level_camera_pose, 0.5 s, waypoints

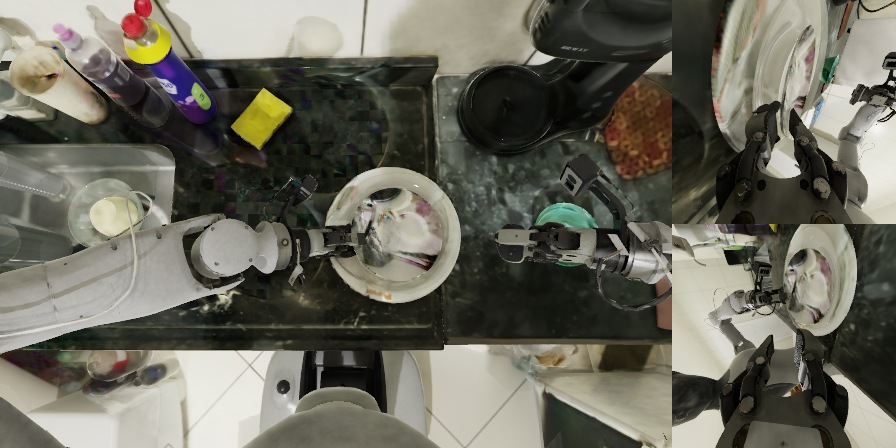R 243 536 66, -90 41 16, 40 91 -8, 29. L 22 637 78, 81 56 14, 56 -83 10, 11. Camera 857, -3 99 17, 100 3 0
R561634266410541516540591492029 L505659270581556514556417510011

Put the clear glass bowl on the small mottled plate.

R561634267410541516540591492029 L499648269581557513556418510021
